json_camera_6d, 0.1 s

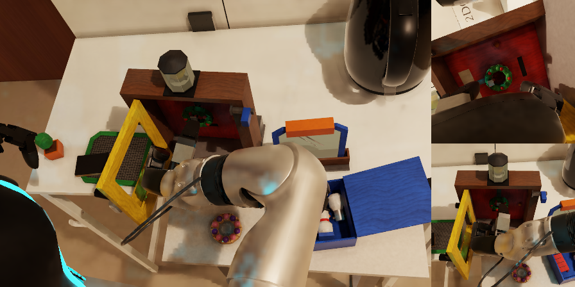R -39 -8 721, 32 -80 50, -15 48 86, 63, tips -32 44 128, -31 116 124, -56 44 54. L -299 45 671, 45 61 66, 58 -76 30, 29, tips 7 66 131, 3 101 134, 43 41 59. Camera 708, -20 -47 -86
{"right": {"position": [-0.039, -0.008, 0.721], "rotation": [0.934, 0.356, -0.030, -0.155, 0.480, 0.863], "gripper": 0.063, "thumb": [-0.032, 0.044, 0.128], "index": [-0.031, 0.116, 0.124], "middle": [-0.056, 0.044, 0.054]}, "left": {"position": [-0.299, 0.045, 0.671], "rotation": [-0.678, -0.246, 0.693, 0.582, -0.756, 0.301], "gripper": 0.029, "thumb": [0.007, 0.066, 0.131], "index": [0.003, 0.101, 0.134], "middle": [0.043, 0.041, 0.059]}}

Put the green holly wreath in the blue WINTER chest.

{"right": {"position": [-0.035, -0.018, 0.723], "rotation": [0.938, 0.344, -0.035, -0.128, 0.439, 0.890], "gripper": 0.070, "thumb": [-0.032, 0.044, 0.128], "index": [-0.031, 0.116, 0.124], "middle": [-0.056, 0.044, 0.054]}, "left": {"position": [-0.299, 0.045, 0.671], "rotation": [-0.677, -0.246, 0.693, 0.582, -0.756, 0.300], "gripper": 0.027, "thumb": [0.007, 0.066, 0.131], "index": [0.003, 0.101, 0.134], "middle": [0.043, 0.041, 0.059]}}
